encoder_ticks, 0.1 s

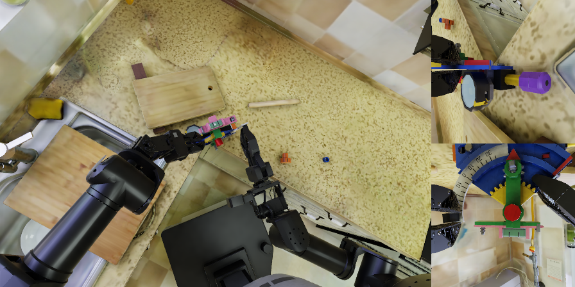R joints 14 -23 39 -114 76 44 -11, 459 -161 133, 100 -3 4, -4 -5 100, 14. L joints -73 37 -90 -88 -133 -24 37, 483 -28 83, 2 -70 -71, 100 3 1, 6. Camera 363 79 799, 13 -20 -97, -36 -92 14
2204,1788,2488,746,2918,2544,1922,14,1213,2468,1025,1049,537,1772,2465,6

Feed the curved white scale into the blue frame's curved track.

2204,1795,2481,747,2883,2525,1899,0,1212,2466,1023,1049,538,1767,2467,0
